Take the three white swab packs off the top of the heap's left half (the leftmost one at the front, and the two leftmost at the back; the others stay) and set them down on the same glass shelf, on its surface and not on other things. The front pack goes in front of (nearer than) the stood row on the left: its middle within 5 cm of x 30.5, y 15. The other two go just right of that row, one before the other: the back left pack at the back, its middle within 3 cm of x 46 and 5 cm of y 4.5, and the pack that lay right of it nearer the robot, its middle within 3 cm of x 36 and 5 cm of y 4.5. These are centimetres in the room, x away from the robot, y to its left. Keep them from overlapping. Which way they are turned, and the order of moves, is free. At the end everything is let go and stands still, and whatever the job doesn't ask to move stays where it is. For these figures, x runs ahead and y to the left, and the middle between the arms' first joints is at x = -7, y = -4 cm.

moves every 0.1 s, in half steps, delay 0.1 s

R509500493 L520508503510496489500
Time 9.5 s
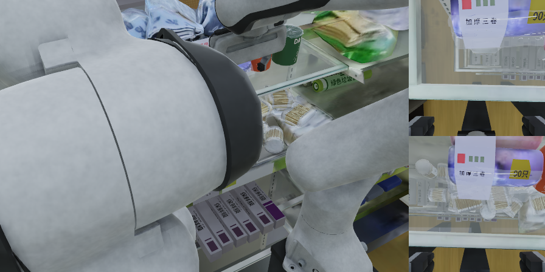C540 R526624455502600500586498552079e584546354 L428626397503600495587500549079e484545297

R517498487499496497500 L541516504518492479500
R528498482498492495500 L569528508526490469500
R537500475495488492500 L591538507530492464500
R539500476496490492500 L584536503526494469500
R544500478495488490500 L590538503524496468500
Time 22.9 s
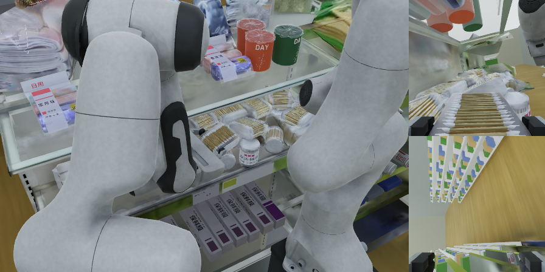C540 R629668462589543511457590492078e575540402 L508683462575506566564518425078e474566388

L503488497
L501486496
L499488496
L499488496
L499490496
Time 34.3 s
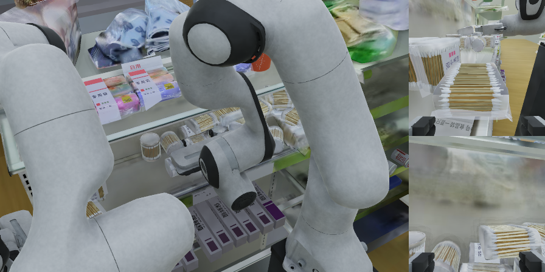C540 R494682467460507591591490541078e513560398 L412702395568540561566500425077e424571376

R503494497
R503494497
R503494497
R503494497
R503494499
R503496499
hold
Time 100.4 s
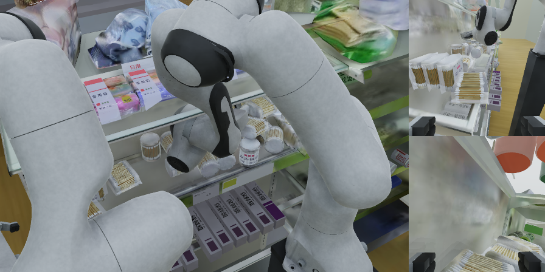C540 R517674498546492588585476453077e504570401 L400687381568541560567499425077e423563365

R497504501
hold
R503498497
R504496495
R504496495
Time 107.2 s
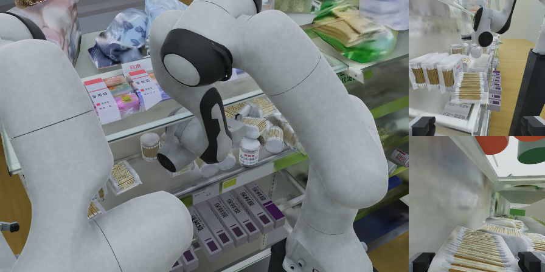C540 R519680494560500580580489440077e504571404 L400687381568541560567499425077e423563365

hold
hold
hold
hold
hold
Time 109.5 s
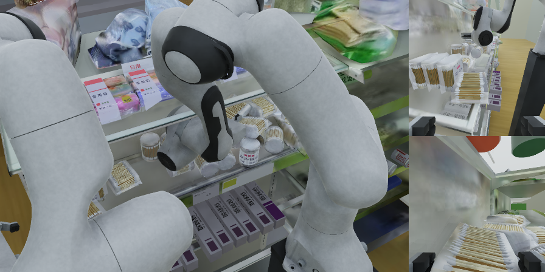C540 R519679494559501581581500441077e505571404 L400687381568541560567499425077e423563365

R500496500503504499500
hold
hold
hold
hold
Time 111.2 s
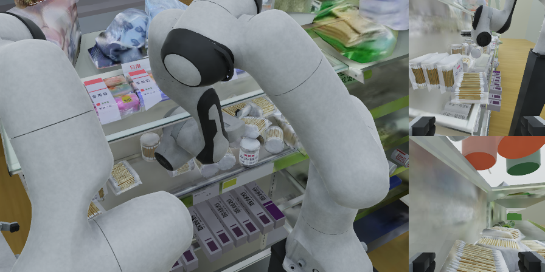C540 R519674493563492577577497436077e504571402 L400687381568541560567499425077e423563365

R528500487497508501500
R526500488497506503500
R522502491495504502500
R519506494494504504500
R516508497492502505500
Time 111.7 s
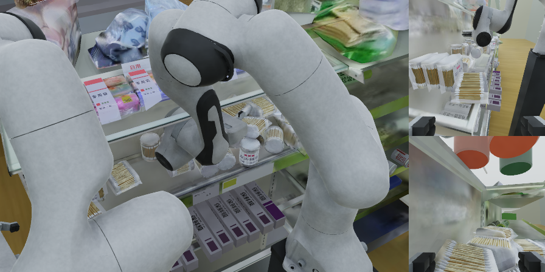C540 R522674492566493575575497434077e504571402 L400687381568541560567499425077e423563365

R514512503491502507500e517486517
R512514507488502509500
R511514510488502509500
R509514510488500510500
R505514508488500510500
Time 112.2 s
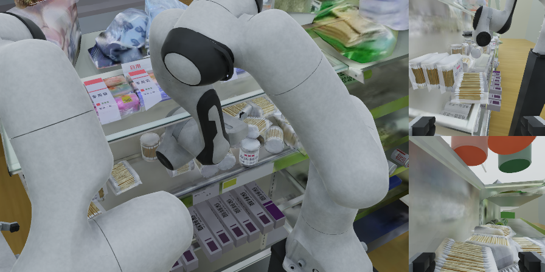C540 R523675492567494574574497433077e505571403 L400687381568541560567499425077e423563365

R504512508488500509500
R504512506488500509500
R504510506490500509500
R504510506491498507500
R503510503491498507500
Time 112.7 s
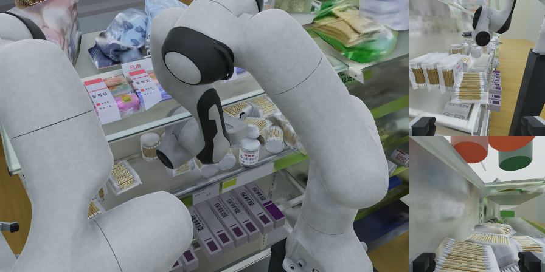C540 R523676492567495574574497433077e505570404 L400687381568541560567499425077e423563365

R503508503491498507500
R503508503492498505500
R502506501493496502500
R502506501496496501500
R503506499
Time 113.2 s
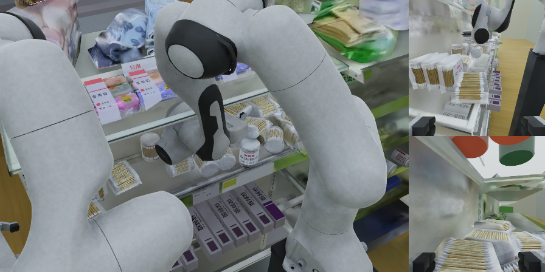C540 R523676493568500573573497432077e507569405 L400687381568541560567499425077e423563365

R503506497
R503504497
R503504497
R503504497
R503504499
R500504500499496502500
R499504502499494502500
R499504504499494502500
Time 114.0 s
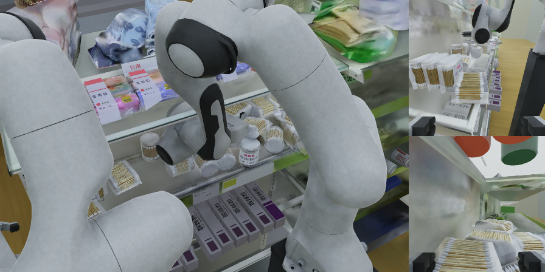C540 R523676494567500574574496433077e507569405 L400687381568541560567499425077e423563365

R499504504499494502500
R499504504500494500500
R501504503
hold
hold
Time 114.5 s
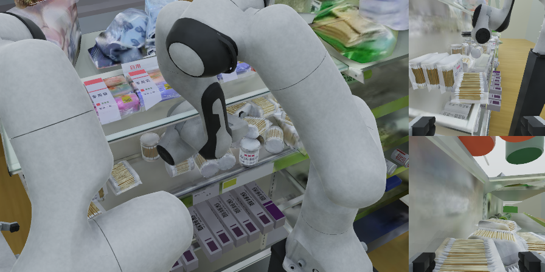C540 R522677494565501576576496435077e507569406 L400687381568541560567499425077e423563365

hold
hold
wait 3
R503502499501496503500
R500502500501492503500
R500502500501490503500
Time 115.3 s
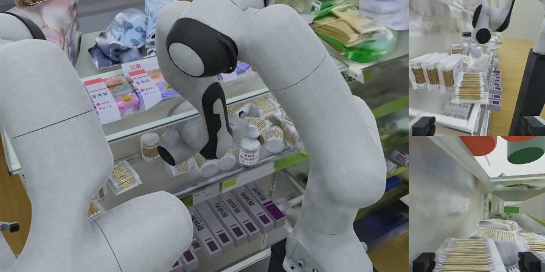C540 R522677495564500577577495436077e507569406 L400687381568541560567499425077e423563365

R497502501501490503500
R497502501501490503500
R496502501501488503500
R496500501501488503500
R494500500501488503500
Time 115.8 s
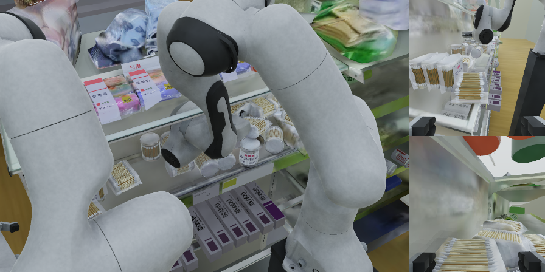C540 R522677495560500580580495440077e507568406 L400687381568541560567499425077e423563365

R494500498501490503500
R494500498501494503500
R495500496
R495500496
R495500496
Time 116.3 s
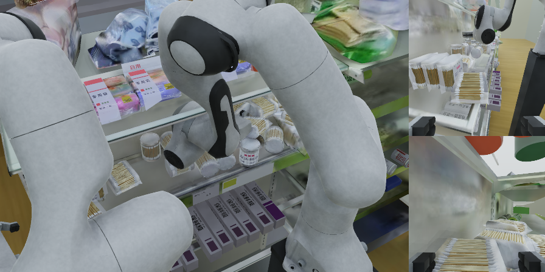C540 R522677496557500582582495443077e508568406 L400687381568541560567499425077e423563365

R495500496
R495500496
R495500496
R496494499502498501500
R498488499503498497500
R498482499505498493500
R498478499505498491500
R492476504503492480500
R485474507501488473500
R485476507503488474500
R482480508504488476500
R480484510504488476500
R480486510506488479500
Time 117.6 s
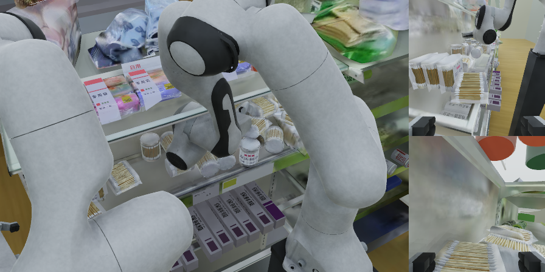C540 R521676497553498585584486448077e507568405 L400687381568541560567499425077e423563365

R480488510505490481500
R480490510507492481500
R482492508508494484500
R485494507509494486500
R485494507510496489500
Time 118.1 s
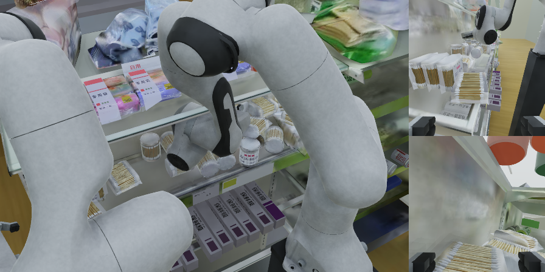C540 R519675497550496587585480451077e507568405 L400687381568541560567499425077e423563365

R485494507510496491500
R485494507510496491500
R485494507510496491500
R487494508509496493500
R489496507506498494500
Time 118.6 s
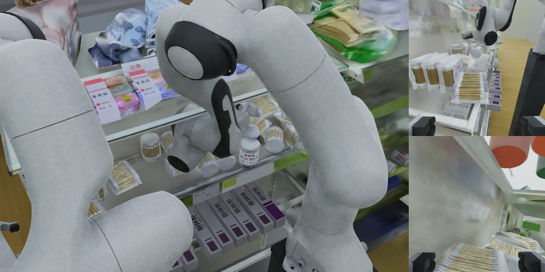C540 R518675497548493587585478452077e506569404 L400687381568541560567499425077e423563365

R494498506
R501498504
R504498501
R507498498
R505498498
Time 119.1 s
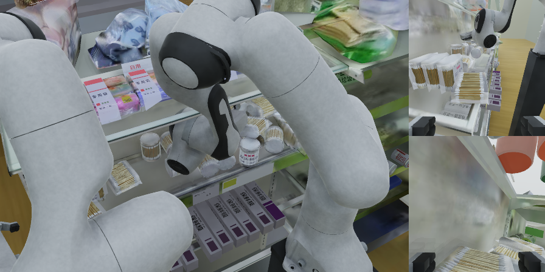C540 R517675499546489588585477452077e503572403 L400687381568541560567499425077e423563365

R505498498
R505498498
R505498498
R505498498
R505498498
R503498497
R503498499
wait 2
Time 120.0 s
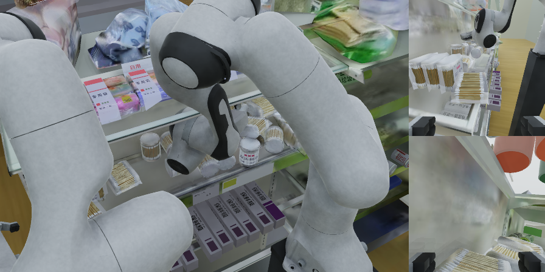C540 R518675499548490587584478451077e504572403 L400687381568541560567499425077e423563365

hold
hold
hold
hold
hold
R501500496
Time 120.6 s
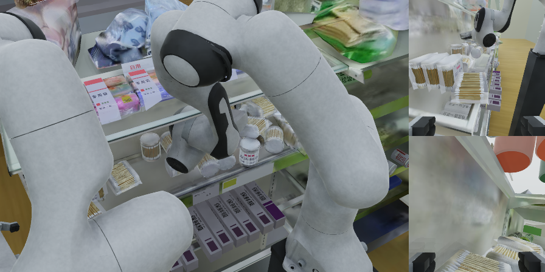C540 R517674499548490587585478451077e504571403 L400687381568541560567499425077e423563365

hold
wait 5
R490498505501492496500
R478496507501482492500
R478496507500482494500
R481498506500484494500
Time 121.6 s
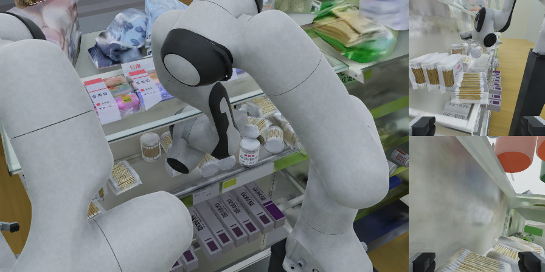C540 R516674499545490589586476454077e504571403 L400687381568541560567499425077e423563365

R486504503499488497500
R490510505496490499500
R492516505493490502500
R494518506493490502500
R495516507493494502500
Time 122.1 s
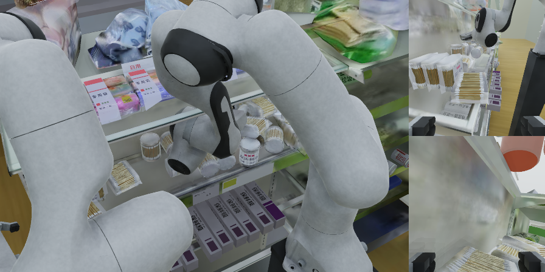C540 R516676499544493590586476456077e504571403 L400687381568541560567499425077e423563365

R500514506495496502500
R500510506496498501500
R502506505497500501500
R502504501498506499500e493506495
R501504496498510499500e494506494
